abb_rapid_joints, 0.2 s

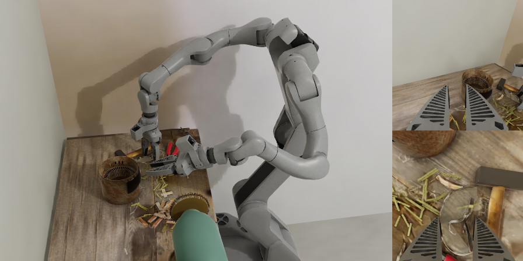R joints 13 -2 -113 -38 96 -68 8, 568 -68 19, 3 2 -100, 61 -79 0, 77. L joints 88 25 -28 -139 -24 59 -27, 554 298 253, 86 -29 -41, -32 -95 -1, 39. Camera 521 1570 1289, -8 -82 -56, -99 10 0
T_ROB_R: MoveAbsJ [12.8,-2.1,-113.2,-37.6,96.4,-67.8,7.5], vmax, fine, tool0;
T_ROB_R: g_MoveTo 76.7;
T_ROB_L: MoveAbsJ [87.9,24.6,-27.7,-138.6,-24.4,58.8,-26.5], vmax, fine, tool0;
T_ROB_L: g_MoveTo 38.7;

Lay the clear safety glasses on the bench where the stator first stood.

T_ROB_R: MoveAbsJ [13.3,-3.9,-112.1,-40.6,98.5,-68.2,4.3], vmax, fine, tool0;
T_ROB_R: g_MoveTo 71.8;
T_ROB_L: g_MoveTo 40.0;
